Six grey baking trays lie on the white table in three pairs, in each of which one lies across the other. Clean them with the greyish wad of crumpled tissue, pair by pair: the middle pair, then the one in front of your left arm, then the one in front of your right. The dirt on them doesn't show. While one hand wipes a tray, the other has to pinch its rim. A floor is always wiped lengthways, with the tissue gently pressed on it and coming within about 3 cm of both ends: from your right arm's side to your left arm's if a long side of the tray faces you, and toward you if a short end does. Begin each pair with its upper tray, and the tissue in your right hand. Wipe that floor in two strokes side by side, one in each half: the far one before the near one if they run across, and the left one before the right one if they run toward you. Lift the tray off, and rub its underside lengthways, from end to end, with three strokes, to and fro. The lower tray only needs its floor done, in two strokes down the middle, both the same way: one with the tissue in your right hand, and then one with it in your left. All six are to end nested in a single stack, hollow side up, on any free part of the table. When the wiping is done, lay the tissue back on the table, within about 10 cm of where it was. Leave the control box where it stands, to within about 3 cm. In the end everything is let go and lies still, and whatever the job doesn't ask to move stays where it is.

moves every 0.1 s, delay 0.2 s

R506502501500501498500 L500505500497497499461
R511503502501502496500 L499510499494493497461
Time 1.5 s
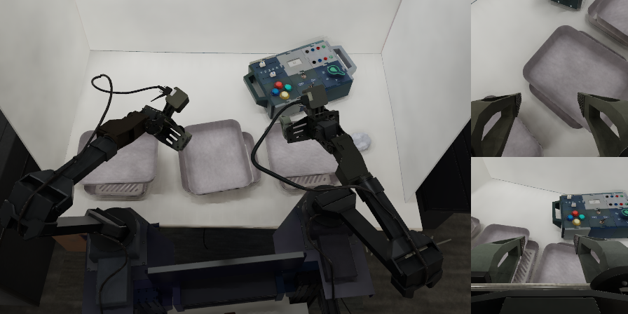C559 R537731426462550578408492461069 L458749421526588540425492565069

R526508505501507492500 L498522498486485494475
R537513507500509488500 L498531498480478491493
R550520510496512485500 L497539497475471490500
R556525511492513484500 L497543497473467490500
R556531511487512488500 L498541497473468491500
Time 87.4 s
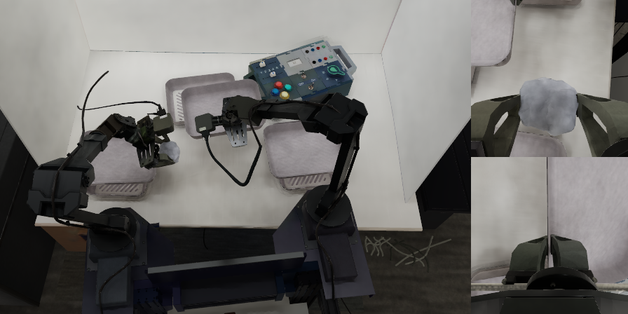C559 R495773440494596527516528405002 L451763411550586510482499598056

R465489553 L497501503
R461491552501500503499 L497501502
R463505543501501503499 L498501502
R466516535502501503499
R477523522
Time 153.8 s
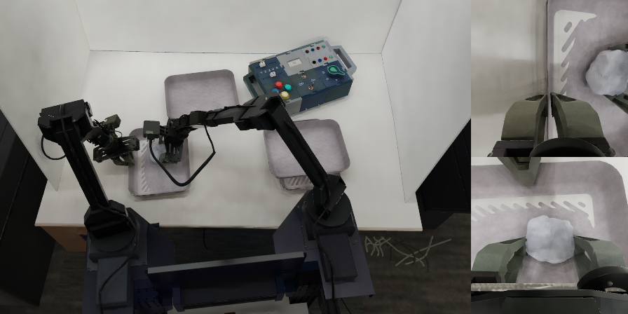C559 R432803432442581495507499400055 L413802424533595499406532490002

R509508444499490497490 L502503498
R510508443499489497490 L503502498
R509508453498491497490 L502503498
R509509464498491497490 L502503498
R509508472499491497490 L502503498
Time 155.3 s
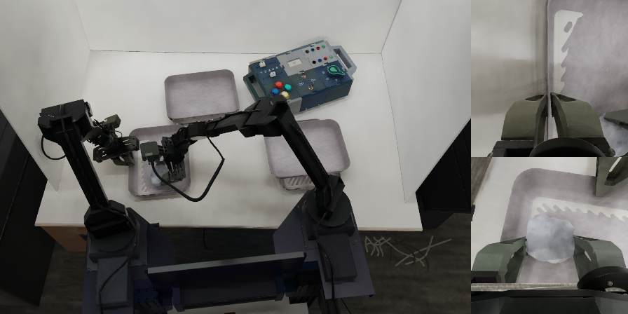C559 R436798411448583481528496404055 L413802424533595499406532490002

R500500500 L503503497
L502502498
L503502498
L502503498
L503503497
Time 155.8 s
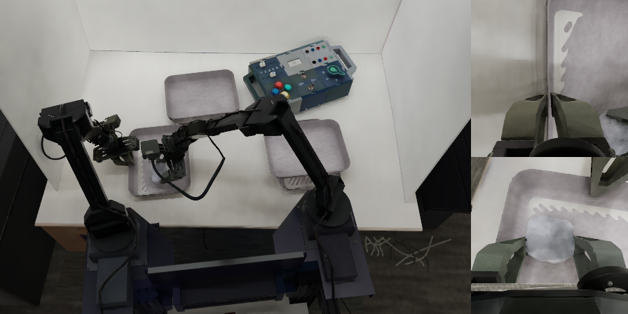C559 R435798412447583482528497404055 L413802424533595499406532490002

L503502498
R502502499 L502503498
L503502498
R501501499 L503502498
L503503497
L502503498
L503502498
L503502498
L503502498
R501497505500501499490 L503502498
R502495510 L503502498
R500495517500502500490 L503503497
R498496523500504501490 L503502498
R497503518500503501490 L503502498
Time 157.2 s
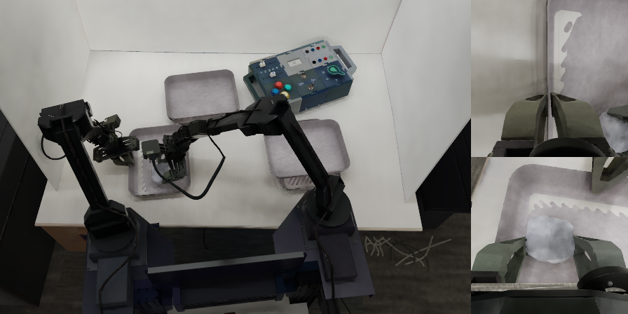C559 R437798413448584482528496404055 L413802424533595499406532490002

R497513511 L502503498
R497514504 L503502498
R495511502 L502502498
R496506502500500501515 L502502498499501499517
R496502502500501501515 L503502498499501499517
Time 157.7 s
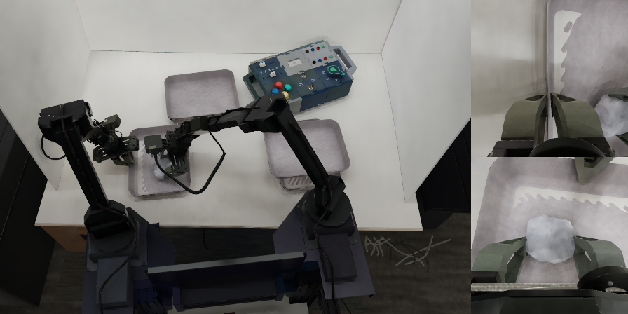C559 R437801418448584483525496403055 L413802424533595499406532490002

R495499503501501501512 L502502499499501500512
R496500502
R496500503
R497500501
R497500501
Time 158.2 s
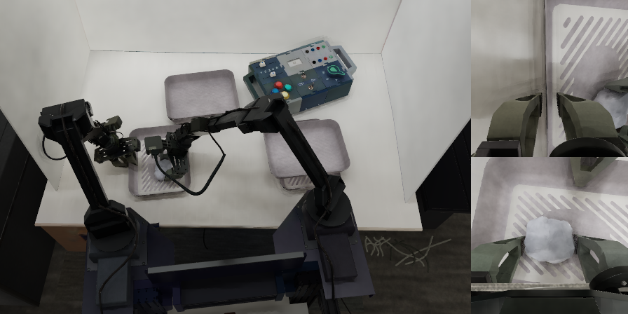C559 R437802418448584483525496403068 L413803423533594497406533491017

R498499501 L498493500
L495487500
R505497501 L491475502
R511494502 L487466502
R518487504 L487465503504502500540
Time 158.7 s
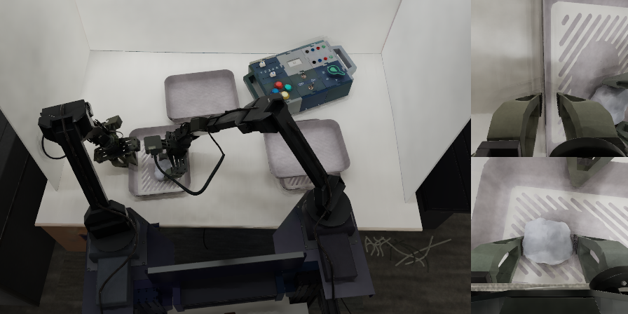C559 R436802419447583484525497403068 L413801423533594496406533491017

R521477506 L489469503505505499540
R518464508501499502500 L497480501508513498537
R515457506 L504488500512521497518
R514465505506491500462 L512495497516529496507
R514476505510486499462 L518498493518533494500
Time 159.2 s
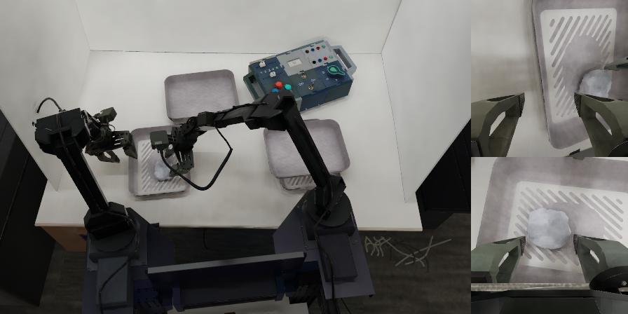C559 R442798420447583483525496403068 L411790422535594497406535500061

R516488507516475499475 L519499493520535495500
R518494508520468499493 L520499493521535495500
R521498510523463498500 L520500493522534496500
R522499512524461498500 L521500492523534497500
R522499512523460497500 L519499493521531498500
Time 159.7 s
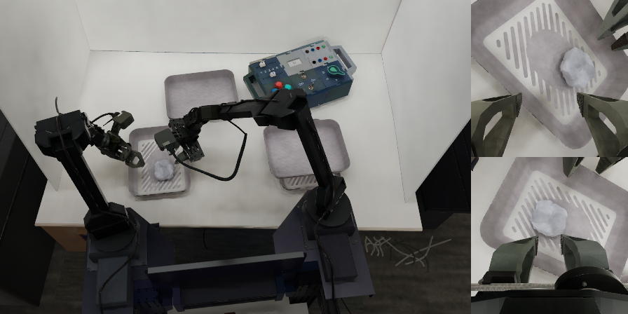C559 R447789422454587484557515419030 L419790419542591504429530564068

R522499511522460496500 L519500494519528498500
R520499511520463496500 L516499495515522498500
R520500510518465495500 L513500495513518499500
R517500508514472496500 L510500495508512499500
R515498507511477497500 L507499496505507499500
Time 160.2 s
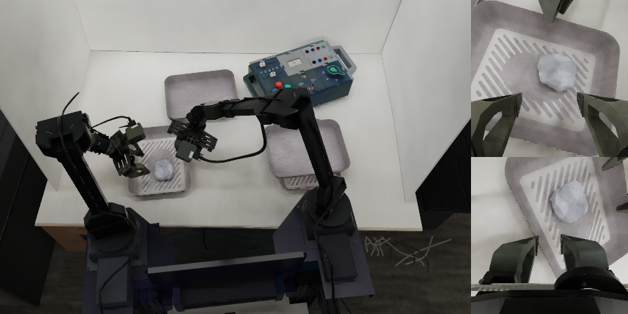C559 R455790426465593488591531471030 L426790417547587510464508593068

R512498505507484497500 L505499497503504499500
R510499502505490498500 L503499498
R506497502503495499500 L502500498
R505497501 L502499498
R504497500 L502500498
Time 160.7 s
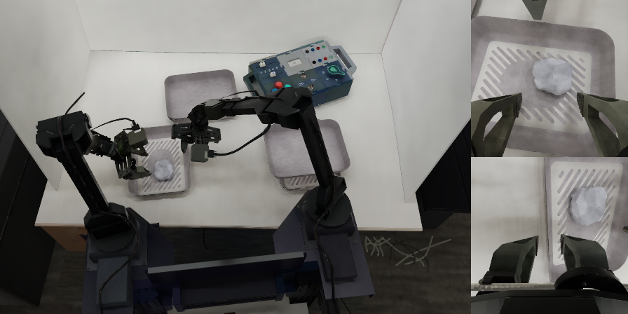C559 R459791428472596492596528508030 L428790417549586512476500597068

R504497500 L502499498
R504497500
R504498500
R503499500
R502501500
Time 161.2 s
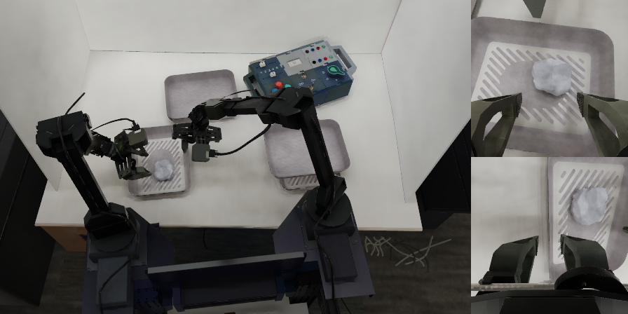C559 R460791428472596493595528509030 L428790417549586513476500597068

hold
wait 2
R498506501 L502507500
R496512501 L504513500500499499500
R494520499 L508523499
R493527498498500500500 L510529498
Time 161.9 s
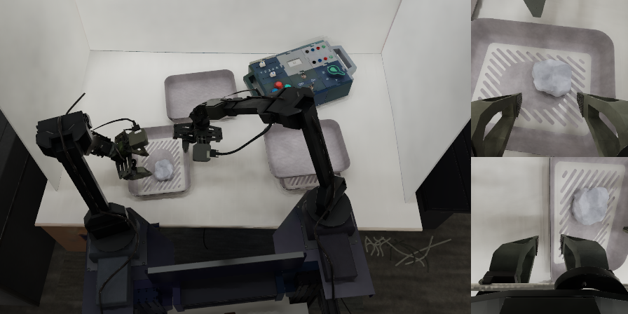C559 R460791428472596493595528510030 L429791417550586513476499597068

R491529498 L514527500
R491529498 L516522501498499501500
R492522499 L519514502
R492518498 L520509502
R493511497 L517506502
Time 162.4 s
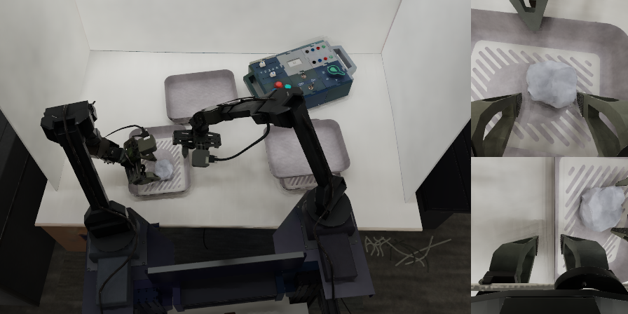C559 R459800428472596492595528509030 L434800418550586514475499597068

R494507497 L514504502
R494504497500499500470 L507504502
R495505497500499500470 L503503501
R496505496500499499483 L500502501
R497505497
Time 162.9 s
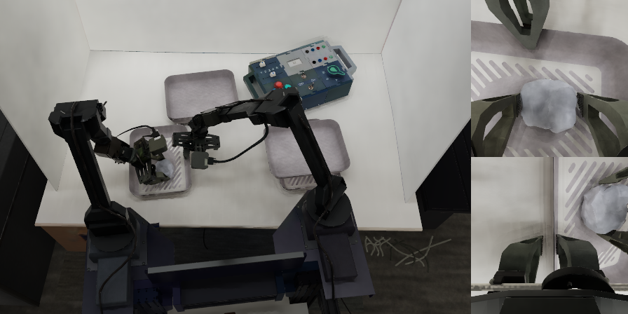C559 R458803429472596492595529509009 L441801418550586513475500597068

R499505497 L499502501
R500505498 L499502501
R500505496 L500501501500500501462
R500504496 L500500501500500500462
R501504497 L500500501500500500475
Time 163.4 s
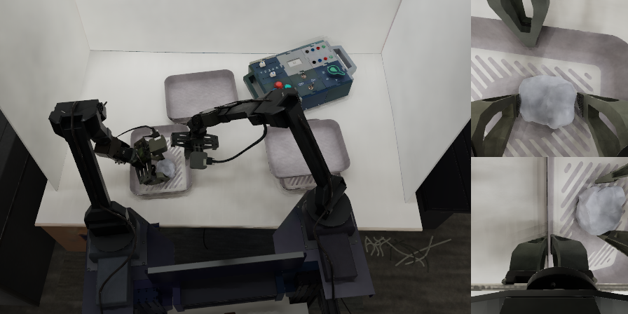C559 R457803429472596493595529509002 L441802418549586513475500597061

R501505497 L500500501500500500480
R500504497 L500500501500500500480
R500504497 L500500500500500500480
R501504497
R500504497
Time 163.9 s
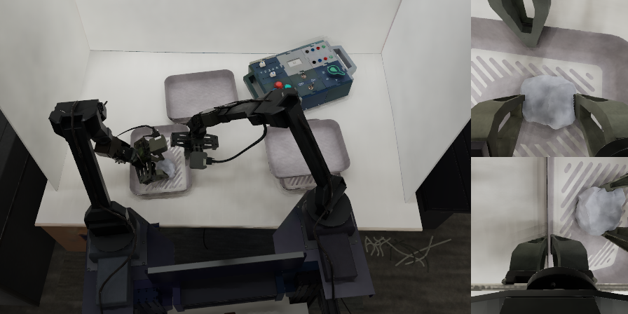C559 R457803429472596493595529509002 L441802419549586513476499597051

R500504497
R500504497
R501505496
R501505496
R500504497
R501504497
R501504497
R501505496
R500505497
R501505497
R501505497 L500494500
R501505496 L500488500
R501505497 L499478506
R501505497 L498472511
R501504497 L493478529502500500490
R500504497 L488486545
R502506497 L485494554502499500490
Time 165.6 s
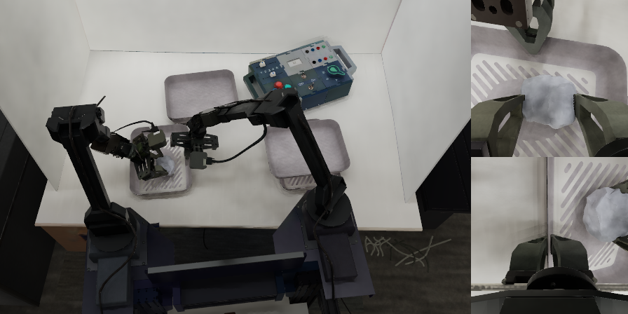C559 R457803429472596493595529509002 L441796420550586511475502597051

R501505496 L484499555
R500504497 L486502548501499501490
R501505497 L488503541
R500504497 L492508528
R501505496 L493510521
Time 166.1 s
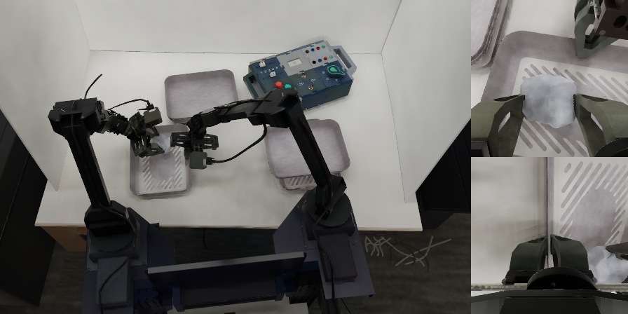C559 R457803429472596493595529509002 L436795439550586511474502597051

R501505497 L495510514
R501504497 L496509511503499501490
R501504497 L497504509503499501490
R501505497 L496500509503499501490
R501505497 L497497507
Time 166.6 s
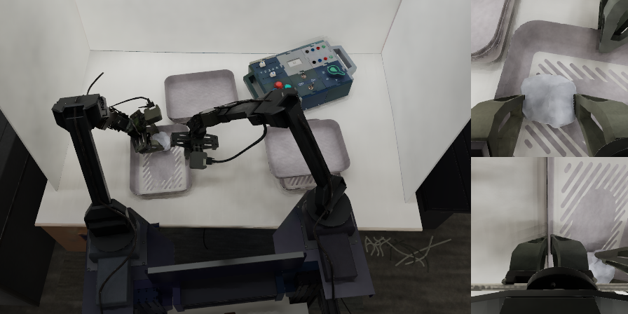C559 R457803429472596493595529509002 L434801444549586511474502596051

R500504497 L497497507
R501505497 L497496507
R501505496 L497496507
R501505497 L497497506
R501504497 L497498504
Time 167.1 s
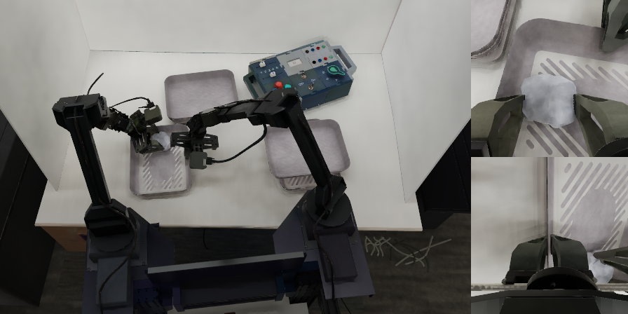C559 R457803429472596493595529509002 L434801445549586512474501596051

R501504497 L498498503
R501504497 L500498502
R500504497 L500498502
R501504497 L501498501
R501505497
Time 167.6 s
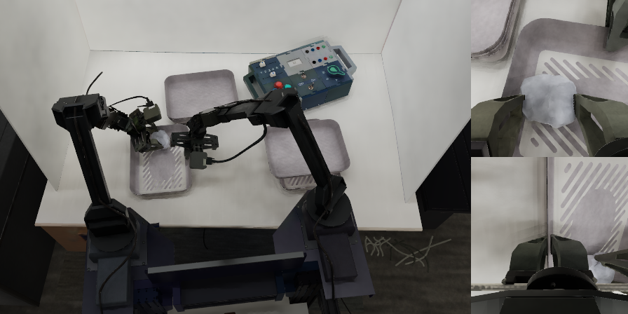C559 R457803429472596493595529509002 L433801446549586513473500596051

R501505496
R500504497 L500498501
R501504497
R501505497
R501504497
R501504497
R501505496 L501506499
R500504497 L500513500
R501505497 L501514498
R501505497 L501512498
R501505497 L501509495498501500490
R501505496 L501509492498502500490
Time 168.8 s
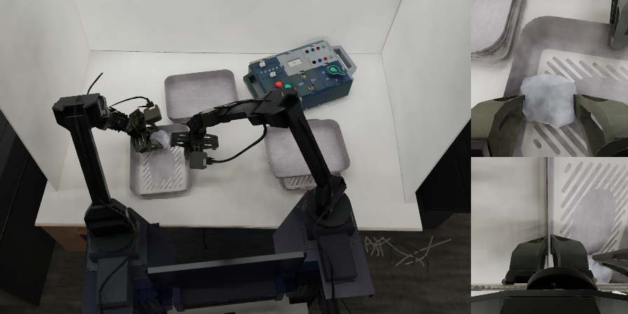C559 R457803429472596493595529509002 L433802447548586515473498596051

R501504497 L503509477498506499490
R501505497 L504509463498509500490
R501505497 L504509464497508500490
R501505497 L504509459496507500490
R500504497 L504509453495507500490
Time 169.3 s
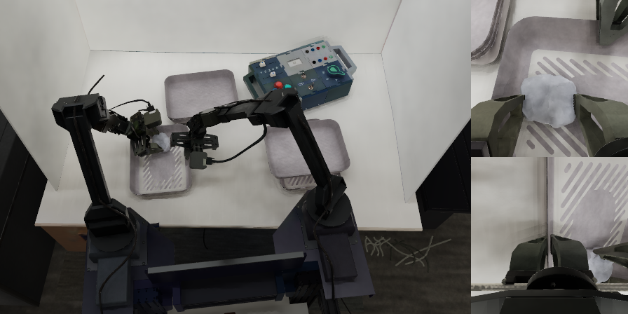C559 R457803429472596493595529509002 L434802443550586514480496598051

R501505497 L504509448495508500490
R501504497 L505509447496508500490
R500504497 L505509444496508500490
R500504497 L505508445495508500490
R501505496 L504508444495509500490
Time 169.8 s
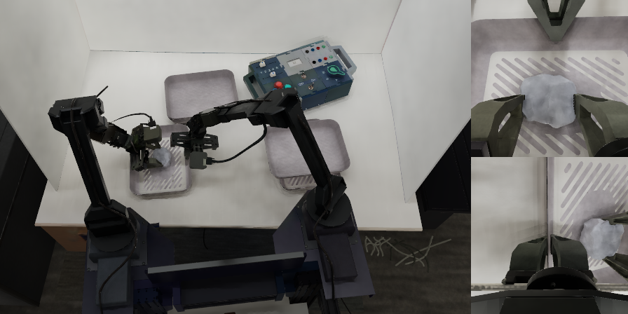C559 R457803429472596493595529509002 L436802428551586509491495599051

R500504497 L505507444495510500490
R501505497 L504507454495508500490
R501505497 L503506463495507500490
R501504497 L502506469495508500490
R501504497 L502504474495506500490
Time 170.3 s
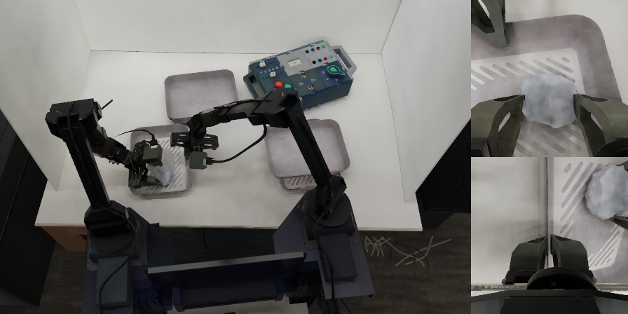C559 R457803429472596493595529509002 L438802412551586503503495600051

R501506496 L502503479495504500490
R501504497 L501494487496502500490
R501504498 L501486495496501500490
R502505497 L501480498497501499490
R501505497 L501479500
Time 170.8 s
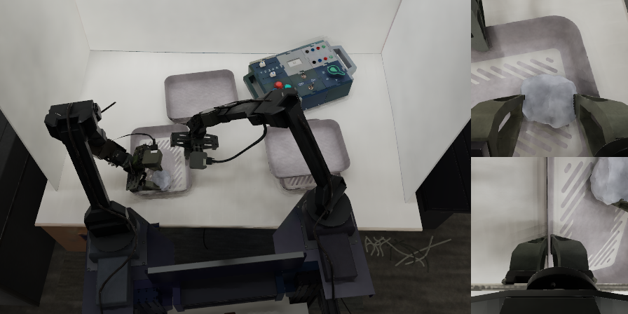C559 R457803429472596493595529509002 L437800408550586498509497600051

R501504497 L501487499
R500505496 L501497497
R500504497 L501504496
R500504497 L501507496
R501504497 L500500500500500500490
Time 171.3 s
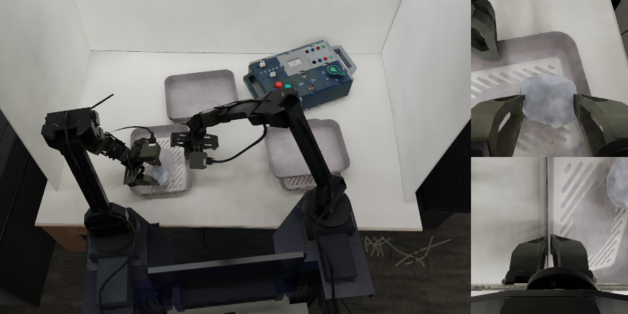C559 R457803429472596493595529509002 L437794409551586497509498600051

R501505497 L500500500
R500504497
R500504497 L501502497
R501504497 L501503497
R501504497 L501503497
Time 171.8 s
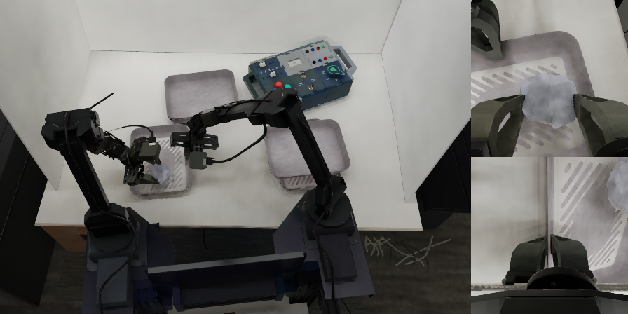C559 R457803429472596493595529509002 L437793410550586499509496599051

R501504497 L501502497
R501504497 L501502496
R501504498 L500502497
R501504497 L500502499
R501505496
R501504497
R501505497
R501505497
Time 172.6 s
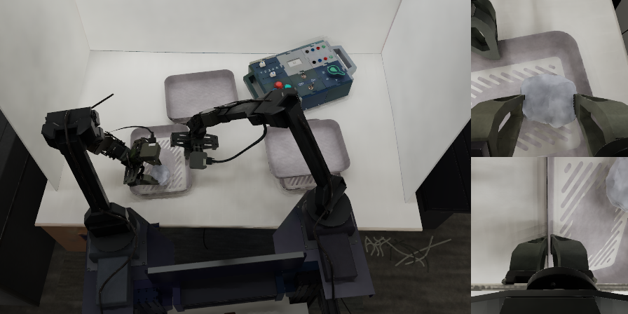C559 R457803429472596493595529509002 L437794409551586497510497599051

R501504498 L500493499
R501505497 L500485500
R501497497 L498465501501498499490
R500489497 L496449501
R501469497 L484443501501491500490
R500449497 L473445499500484501490
R498440503500502502499 L469455501500481501490
